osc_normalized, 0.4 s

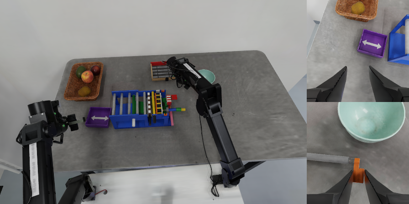R 531 -226 48, 26 -45 -85, -83 -56 5, 20. L 233 349 226, 58 8 -81, 16 -99 2, 35. Camera -134 23 865, 57 -4 -82, -8 -100 -1

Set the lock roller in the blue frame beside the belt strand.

[-0.144, 0.201, 0.270, 0.408, 0.004, -0.132, 1.00, 0.000, 0.000, 0.000, 0.000, 0.000, 0.000, 0.21]
